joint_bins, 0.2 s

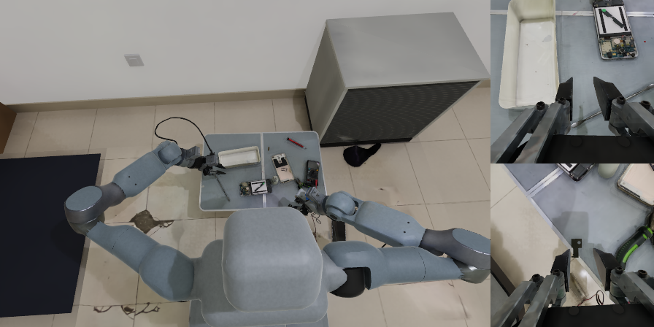R joints -40 3 -29 135 61 -41 2, 282 -199 51, 27 33 -90, 78 -63 0, 30. L joints -20 -32 80 -89 -47 4 47, 460 122 73, 1 -67 -74, -100 -1 -1, 25. Camera -5 34 1202, 40 -1 -92, -6 -100 -1

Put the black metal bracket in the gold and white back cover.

128 128 128 128 128 128 128 76 130 143 128 134 127 110 137 66
